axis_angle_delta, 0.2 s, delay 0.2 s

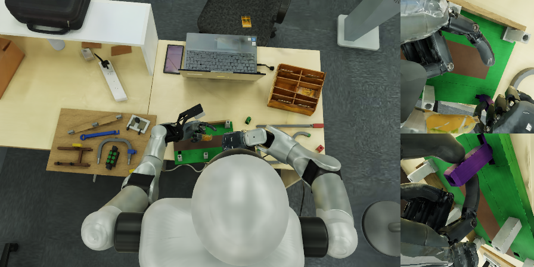R 343 -74 48, 13 5 -99, -17 98 3, 15, tips 29 114 123, 18 135 133, 2 107 74, -19 110 78, -39 109 74. L 393 12 123, -47 -87 -11, -65 26 71, 59, tips 55 -100 121, 63 -165 128, 28 -105 67, 7 -114 72, -12 -119 68. Camera -21 46 1323, 33 1 -94, 3 -100 0

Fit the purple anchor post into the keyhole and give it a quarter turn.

right position: 0.0 0.0 -0.3; rotation: -0.30 -0.01 -0.95 0.4; gripper: 0.0; thumb: 0.0 -0.1 0.0; index: 0.0 0.0 0.0
left position: 0.0 0.0 0.0; rotation: -0.19 0.85 -0.48 0.1; gripper: 5.8; thumb: 0.0 0.0 0.0; index: 0.0 0.0 0.0
